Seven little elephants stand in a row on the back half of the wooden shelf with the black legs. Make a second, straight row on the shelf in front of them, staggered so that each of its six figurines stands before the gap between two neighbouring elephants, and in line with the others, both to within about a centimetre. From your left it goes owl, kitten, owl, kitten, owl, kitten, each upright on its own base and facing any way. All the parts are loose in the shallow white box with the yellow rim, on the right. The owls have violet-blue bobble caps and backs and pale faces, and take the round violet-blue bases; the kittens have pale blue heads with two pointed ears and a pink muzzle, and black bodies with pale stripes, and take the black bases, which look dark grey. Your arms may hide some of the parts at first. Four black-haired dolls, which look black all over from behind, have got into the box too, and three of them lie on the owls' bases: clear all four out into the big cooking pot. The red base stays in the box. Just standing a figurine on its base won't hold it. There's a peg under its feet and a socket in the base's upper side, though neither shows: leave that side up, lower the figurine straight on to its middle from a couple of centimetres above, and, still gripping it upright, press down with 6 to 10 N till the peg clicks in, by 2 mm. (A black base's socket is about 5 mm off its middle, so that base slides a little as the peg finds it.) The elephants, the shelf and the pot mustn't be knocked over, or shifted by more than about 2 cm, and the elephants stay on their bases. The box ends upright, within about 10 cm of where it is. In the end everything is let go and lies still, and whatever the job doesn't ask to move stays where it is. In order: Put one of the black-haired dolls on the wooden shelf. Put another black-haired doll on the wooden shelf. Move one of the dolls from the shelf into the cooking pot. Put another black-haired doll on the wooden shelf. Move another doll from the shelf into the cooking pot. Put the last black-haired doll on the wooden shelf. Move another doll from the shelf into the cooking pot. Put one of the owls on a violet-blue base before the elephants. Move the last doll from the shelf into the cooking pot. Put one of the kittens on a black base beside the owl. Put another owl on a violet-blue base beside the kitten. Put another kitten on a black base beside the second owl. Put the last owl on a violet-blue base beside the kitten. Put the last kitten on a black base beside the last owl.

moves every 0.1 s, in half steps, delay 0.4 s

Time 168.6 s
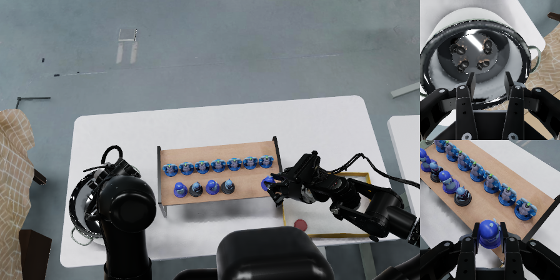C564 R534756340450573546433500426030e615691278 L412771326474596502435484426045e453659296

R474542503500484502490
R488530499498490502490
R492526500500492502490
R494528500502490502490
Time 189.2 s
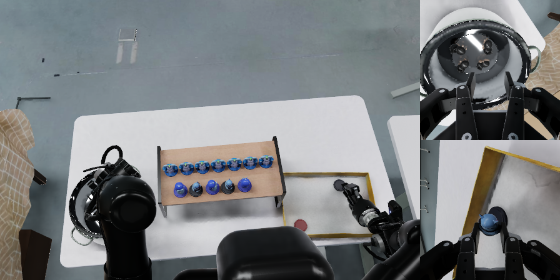C564 R610809348492563577462426556032e612710283 L412771326474596502435484426045e453659296

R492498508511440424490
R489498516506464450490e485496515
R485500519501486478490e498494504
R501498514501498488490
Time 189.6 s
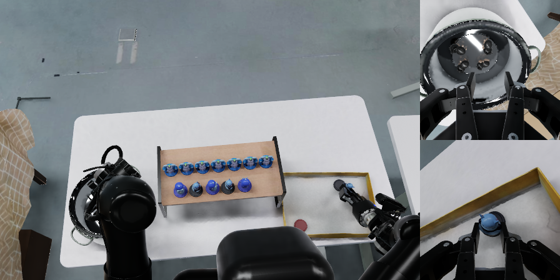C564 R610809348492561579409462520032e609710286 L412771326474596502435484426045e453659296

R501500512499498486490
R491502516499496486490
R491500518499496488490e492496508
R494500510500496494490e500498500
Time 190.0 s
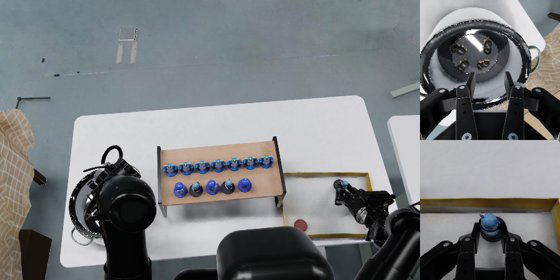C564 R609809351493561579400492497032e605709290 L412771326474596502435484426045e453659296

R502496504
hold
hold
hold
